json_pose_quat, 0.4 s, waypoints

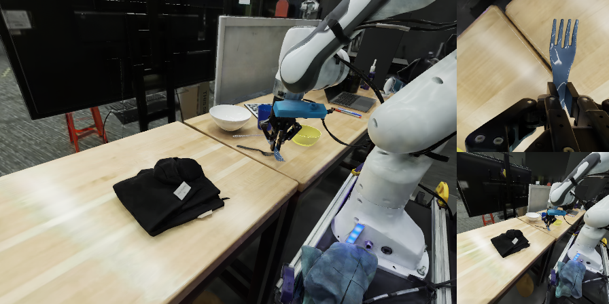R 305 -60 79, 1 2 -100, 72 69 2, 15. Camera 42 587 458, 48 -70 -52, -80 -60 7
{"arm": {"position": [0.305, -0.060, 0.079], "rotation": [0.002, 0.393, 0.919, 0.010], "gripper": 0.015}}

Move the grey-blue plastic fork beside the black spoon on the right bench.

{"arm": {"position": [0.270, -0.126, 0.067], "rotation": [0.001, 0.396, 0.918, 0.001], "gripper": 0.000}}
